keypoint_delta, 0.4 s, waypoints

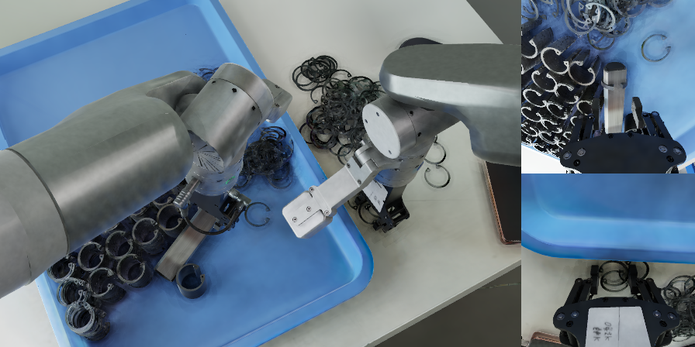R 147 791 334, -1 100 2, -52 -2 85, 34. L -67 737 311, -13 99 9, 83 15 -53, 38. Camera 801, 0 90 44, 100 0 0

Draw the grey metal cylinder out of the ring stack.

R500500500493500511506500489 L504519492507500491501501498
